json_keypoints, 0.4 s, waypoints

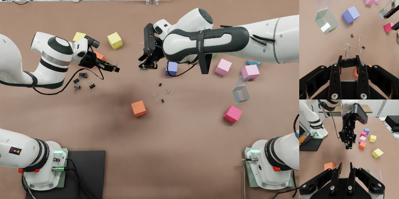R 381 60 243, -3 64 -77, 100 4 0, 33. L 385 189 181, 2 -75 -66, -64 -52 56, 31. Camera -95 17 1036, 35 1 -94, 0 -100 -1
{"right": {"points": [384.6, -16.6, 335.1, 354.4, 58.9, 243.0, 407.2, 61.3, 242.7]}, "left": {"points": [382.4, 279.1, 260.3, 368.7, 175.9, 195.5, 401.6, 202.1, 166.7]}}

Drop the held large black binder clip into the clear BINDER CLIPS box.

{"right": {"points": [384.6, -16.4, 335.2, 354.5, 59.0, 243.0, 407.1, 61.5, 242.8]}, "left": {"points": [382.7, 257.3, 255.3, 378.7, 151.0, 198.8, 397.6, 155.7, 192.4]}}
